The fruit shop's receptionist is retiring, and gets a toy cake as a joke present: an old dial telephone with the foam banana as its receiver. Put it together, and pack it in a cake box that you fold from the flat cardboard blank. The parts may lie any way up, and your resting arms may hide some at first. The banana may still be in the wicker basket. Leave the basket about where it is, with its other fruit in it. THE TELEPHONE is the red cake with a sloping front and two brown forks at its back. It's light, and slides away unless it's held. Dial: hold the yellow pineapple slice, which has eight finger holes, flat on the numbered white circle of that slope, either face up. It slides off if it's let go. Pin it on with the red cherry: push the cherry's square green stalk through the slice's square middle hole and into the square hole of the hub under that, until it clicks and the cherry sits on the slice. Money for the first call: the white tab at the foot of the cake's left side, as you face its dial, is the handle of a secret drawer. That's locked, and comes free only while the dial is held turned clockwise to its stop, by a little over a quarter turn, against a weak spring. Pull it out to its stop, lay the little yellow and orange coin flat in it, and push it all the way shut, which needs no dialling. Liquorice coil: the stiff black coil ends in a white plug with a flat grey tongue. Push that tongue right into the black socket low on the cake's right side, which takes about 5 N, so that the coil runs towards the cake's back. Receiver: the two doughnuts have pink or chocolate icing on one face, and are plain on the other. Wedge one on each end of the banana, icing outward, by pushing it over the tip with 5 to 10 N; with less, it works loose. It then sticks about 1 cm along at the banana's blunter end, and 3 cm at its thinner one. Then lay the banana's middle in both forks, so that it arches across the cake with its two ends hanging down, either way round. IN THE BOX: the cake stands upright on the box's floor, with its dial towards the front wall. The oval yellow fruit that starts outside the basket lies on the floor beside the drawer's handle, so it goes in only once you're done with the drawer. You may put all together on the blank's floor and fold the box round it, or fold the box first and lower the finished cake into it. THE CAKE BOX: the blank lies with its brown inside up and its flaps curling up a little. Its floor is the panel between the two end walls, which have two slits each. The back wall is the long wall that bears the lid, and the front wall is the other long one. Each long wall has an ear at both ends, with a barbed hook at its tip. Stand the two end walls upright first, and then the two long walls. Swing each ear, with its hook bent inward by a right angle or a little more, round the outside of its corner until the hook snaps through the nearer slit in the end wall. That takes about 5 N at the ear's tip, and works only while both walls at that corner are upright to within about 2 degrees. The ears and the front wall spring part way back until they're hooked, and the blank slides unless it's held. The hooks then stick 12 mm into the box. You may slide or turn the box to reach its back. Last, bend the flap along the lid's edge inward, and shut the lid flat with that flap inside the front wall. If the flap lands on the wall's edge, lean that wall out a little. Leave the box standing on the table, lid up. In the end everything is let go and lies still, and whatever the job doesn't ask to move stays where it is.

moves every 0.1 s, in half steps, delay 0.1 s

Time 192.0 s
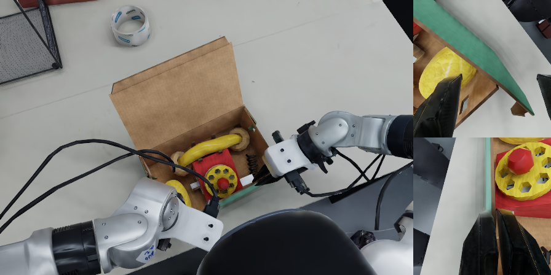C569 R521655286434567466455501590003e581593282 L484655268500600503465503406056e447594248

L495510507502518501500
L496506509502532501500
L494504510502542501500
L491500512501546503500
L491498512501548503500
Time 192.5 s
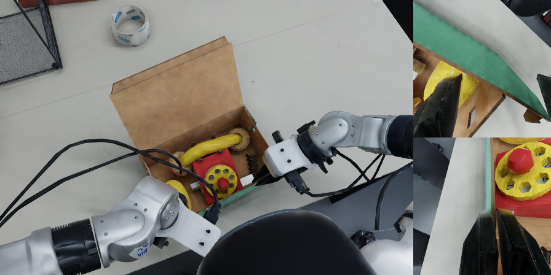C569 R521655286434567466455501590003e581593282 L484658269502600503449503414056e447595247

L491498512501548503500
L491498512502548501500
L491498512504548501500
L494498510504548501500
L495496509504548501500
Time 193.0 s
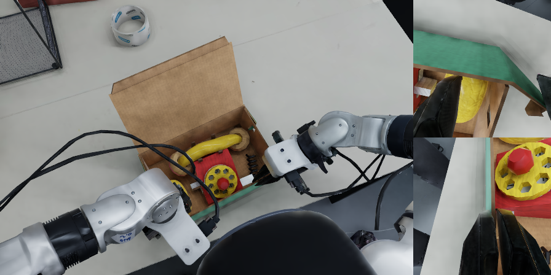C569 R521655286434567466455501590003e581593282 L484658272503600502422504438056e447595247

L495496507501532503500
L497498503501516503500
hold
hold
hold
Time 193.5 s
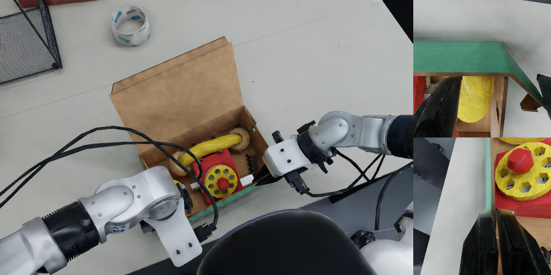C569 R521655286434567466455501590003e581593282 L483658273503600503413504451056e447595248

hold
L497498501500502500460
L497498503500502500460
L499498504500500500460
L500498506503498499476
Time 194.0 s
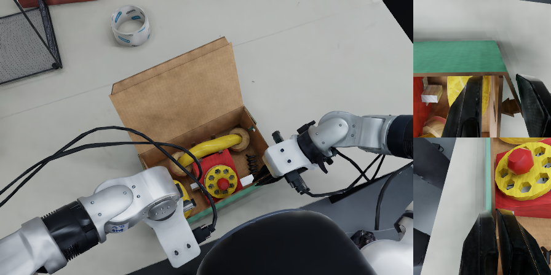C569 R521655286434567466455501589003e581593282 L483658273502600502412503453016e447595248

L499498508503500499491
L497498507502500501495
L497498507500498500495
L498498506500498500495
L498498506
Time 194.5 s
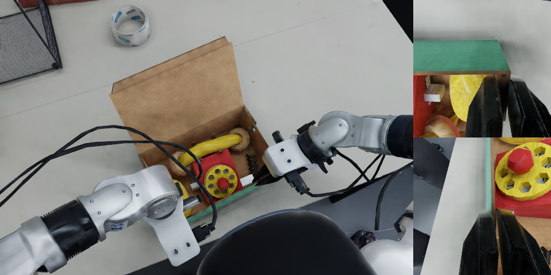C569 R521655286434567467456501590003e581593282 L483658273503600502412504453005e447595248

L498498506
L498498506
L498498506
L499498504
hold
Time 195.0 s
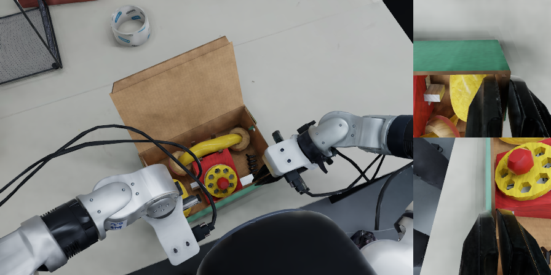C569 R521655287434567467456501590003e581593282 L483658274503600502411504454005e447595248

hold
R500500500500500500540
R500500500500500500540
R496494505503500503540
R495492509505502504525
R495492509505502504512
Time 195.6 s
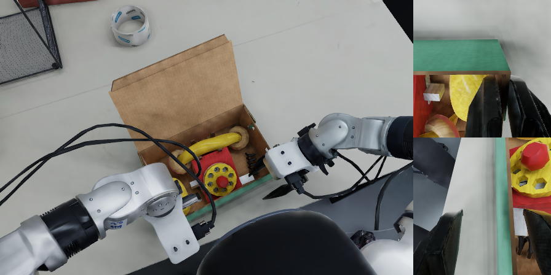C569 R522656285436568464455504589049e581593282 L483658274503600503412504453005e447595248

R495494507
R496494505
R497496503
R497496501
hold
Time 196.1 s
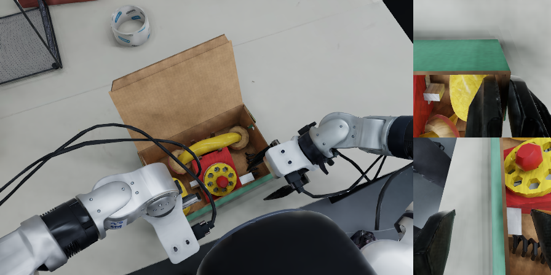C569 R522656286435568466455502590057e581593281 L483658274503600503412504453005e447595248

hold
R500478500
R500456500
R510444508509484488500
R518446514518466477500
R544468525527456470500
R568492535531456469500
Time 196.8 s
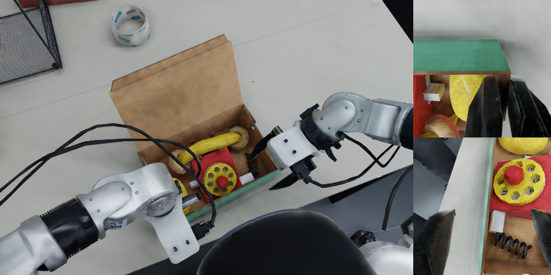C569 R523645288443574465444497583057e582588279 L483658274503600503412504453005e447595248

R577514538535456471500
R573520534536454473500
R553522523538454474500
R535518516539454472500
R507512503539454470500
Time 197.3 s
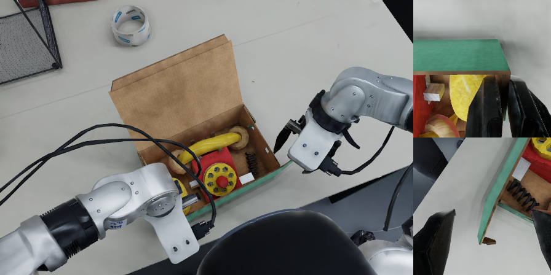C569 R537648294472592472419493558057e581586279 L483658274503600503412504453005e447595248

R490508494537456469500
R479504492537460469500
R479504494537464469500e475496520
R488504498524480481500e486502514
R497502503514492492500
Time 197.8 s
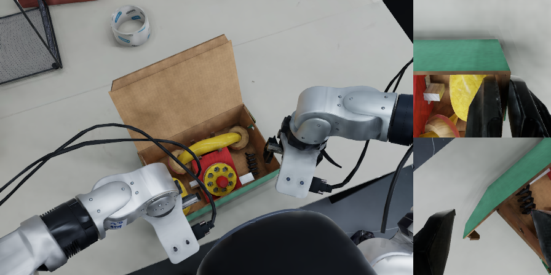C569 R535649292498600492404500527057e578584281 L483658274503600503412504453005e447595248

R500498506507500498500
R501500503
R501500503
R500500504
hold
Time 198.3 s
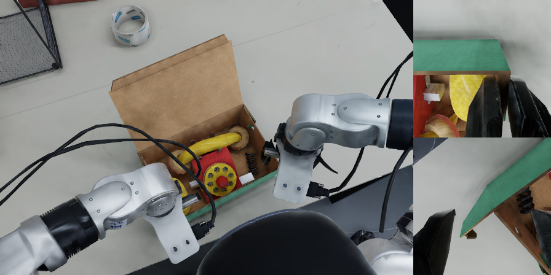C569 R534649293500600497403501526057e577584282 L483658274503600503412504453005e447595248

R499514508
R496526516
R497536514
R501536509
R503532503501500498500
R501522503
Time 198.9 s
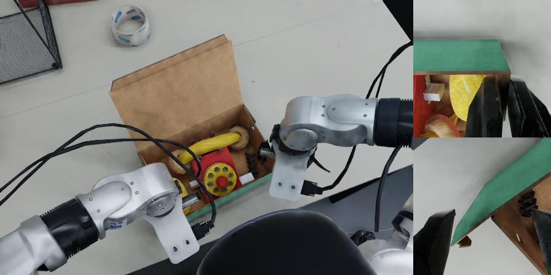C569 R534654295501600497403501525057e575586284 L483658274503600503412504453005e447595248

R500514504501486498500
R499510508500472500500
R499508508498460499500
R497504507498456499500
R498504510500454500500
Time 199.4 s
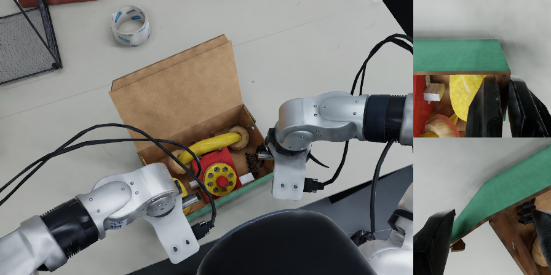C569 R533657295502600497400502507057e572587286 L483658274503600503412504453005e447595248

R498504510500454500500
R501504509500454500500
R500502506498454499500
R498500506500454500500
R498500506500454500500e488514508
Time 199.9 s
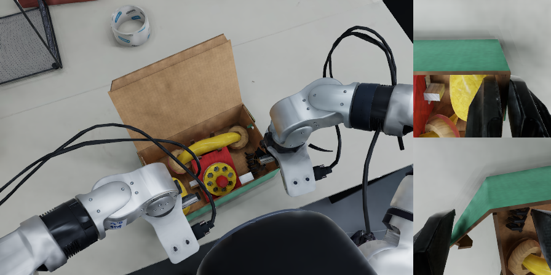C569 R533657297503600498404502472057e569588288 L483658274503600503412504453005e447595248

R499500504499472502500e496514505
R497500503499486502500
R497498501
hold
hold
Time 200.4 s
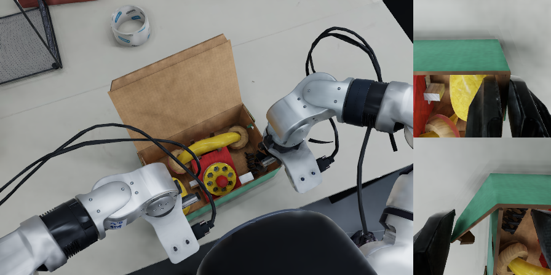C569 R533657298503600499410502456057e568590289 L483658274503600503412504453005e447595248

hold
R500500500498502499460
R499500502500502500460
R496500499497500501460
R494500498497500501475
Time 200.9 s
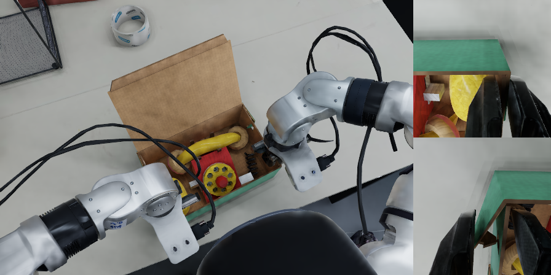C569 R533657298503600500410503456018e568590289 L482658274503600503412504453005e447595248

R499500502498500499490
R502500505
R502500505
R503500503
R503500503
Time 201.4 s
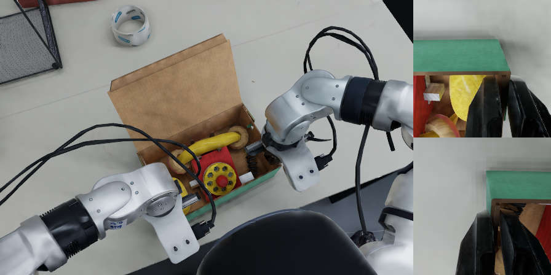C569 R532657298502600498410501456005e567590289 L483658274503600503412504453005e447595248

R503500503
R503500503
R503500503
R503500503
R503500503
R504500501
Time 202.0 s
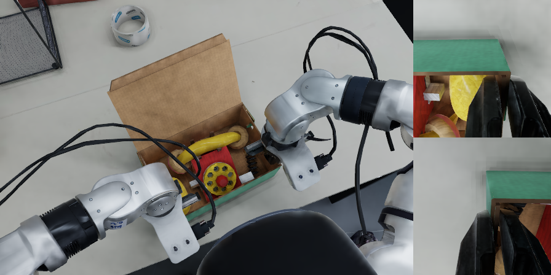C569 R532657298502600498410501456005e567590289 L483658274503600503412504452005e447595248

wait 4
L500500500500500500540
L500500500500500500540
L500500500500500500534
L500500500500500500515
hold
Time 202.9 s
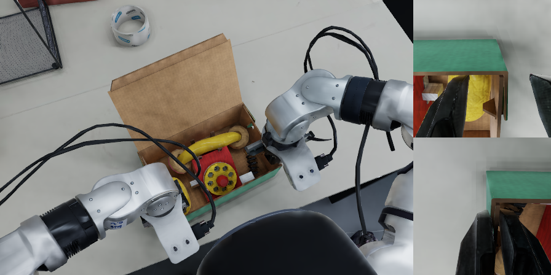C569 R532657298503600498410501456005e567590289 L482658274503600503412504453047e447594248

hold
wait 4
L500476500
L500450500
L489418506510482485500
L477404510520464471500
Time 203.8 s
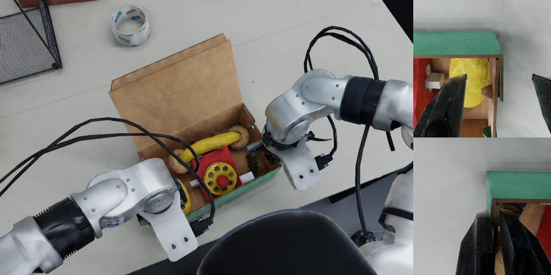C569 R532657298503600498410501456005e567590289 L481652275503600505413505451049e447592246

L462396522518456458500
L463394531516462448500
L461398545512466440500
L460404553511466438500
L463416558510468435500
